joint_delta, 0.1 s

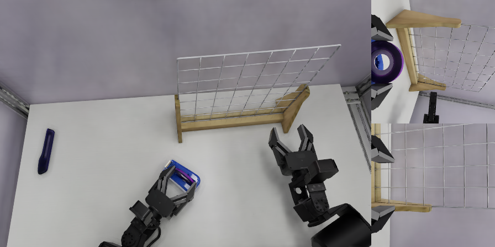R joints 34 -33 10 -117 -22 -14 -23, 380 -273 139, 100 0 -9, 0 -100 0, 70. L joints 26 20 -24 -98 10 -23 -19, 297 24 68, 70 -71 -4, -70 -70 12, 69. Camera 161 35 816, 37 -4 -93, -12 -99 0

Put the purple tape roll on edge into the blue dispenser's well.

R500500500500500500500501 L490505488519504485505459
